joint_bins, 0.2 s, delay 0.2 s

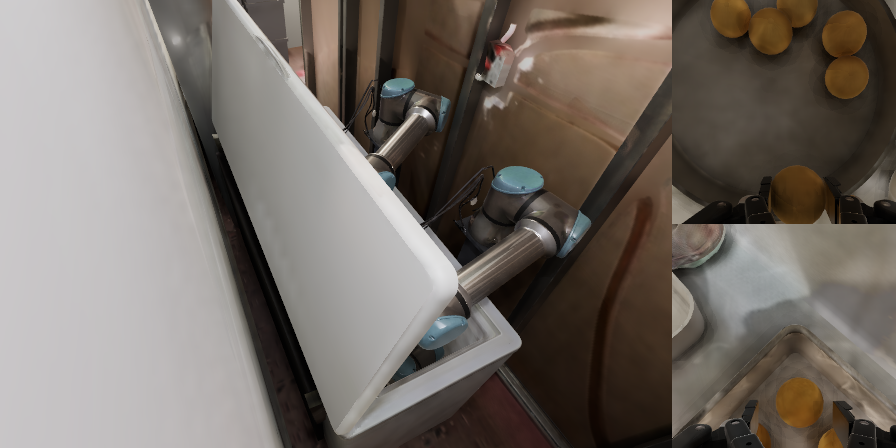R joints 119 6 90 -169 -98 -13, 317 -19 78, -19 -25 -95, -67 74 -6, 63. L joints 97 9 95 -194 -90 -97, 413 452 78, 0 0 -100, -98 -19 0, 45. Camera 769 695 1471, -31 -59 -75, -89 46 0

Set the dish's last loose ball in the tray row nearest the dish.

128 128 128 128 128 128 183 128 128 128 128 128 128 13
